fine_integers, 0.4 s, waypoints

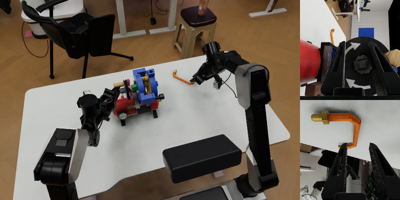R 514 -278 55, 41 30 -86, -66 75 -5, 30. L 460 96 166, 78 -61 -14, 5 -17 98, 30. Camera -51 109 805, 55 -16 -82, -27 -96 0
51355,-27810,5503,-9449,24475,1904,2955,45965,9632,16638,16309,6922,7482,3021

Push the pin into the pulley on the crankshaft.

51356,-27813,5511,-9450,24480,1891,2844,44947,10525,16715,16385,7040,7505,3118
